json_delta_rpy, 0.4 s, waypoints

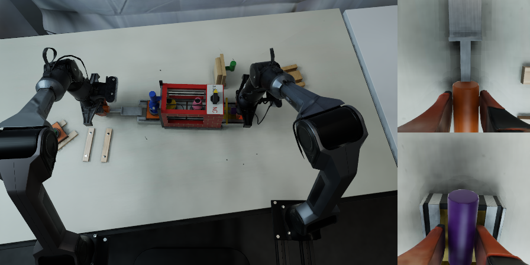R 344 -202 46, 2 11 -99, -99 16 0, 22. L 413 230 30, -3 -14 -99, -99 15 0, 22. Camera 6 -2 869, 32 -7 -94, -14 -99 2

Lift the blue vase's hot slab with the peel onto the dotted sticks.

{"right": {"position": {"x": 0.0, "y": 6.9, "z": -0.1}, "rotation": {"roll": 0.1, "pitch": 0.1, "yaw": 0.1}, "grip": 0.11}, "left": {"position": {"x": 0.0, "y": 0.0, "z": 0.1}, "grip": 0.11}}
